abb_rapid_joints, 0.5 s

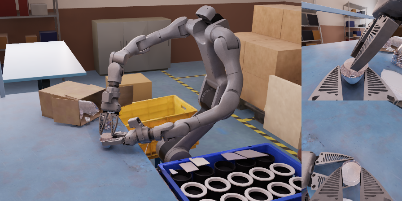R joints -1 -12 -79 -66 65 -58 5, 619 122 78, 28 40 -87, 82 -57 0, 54. L joints 72 30 16 -81 -23 -4 -25, 619 133 42, 79 -56 -26, -58 -82 1, 71. Camera 968 1747 857, -32 -88 -34, -94 34 0
T_ROB_R: MoveAbsJ [-0.5,-11.8,-79.1,-65.9,64.9,-57.8,4.8], vmax, fine, tool0;
T_ROB_R: g_MoveTo 53.5;
T_ROB_L: MoveAbsJ [72.4,30.1,15.8,-81.0,-23.2,-4.3,-24.6], vmax, fine, tool0;
T_ROB_L: g_MoveTo 71.3;

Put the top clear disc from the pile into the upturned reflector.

T_ROB_R: MoveAbsJ [0.0,-8.8,-80.3,-61.0,63.2,-55.7,7.1], vmax, fine, tool0;
T_ROB_R: g_MoveTo 47.1;
T_ROB_L: g_MoveTo 66.2;
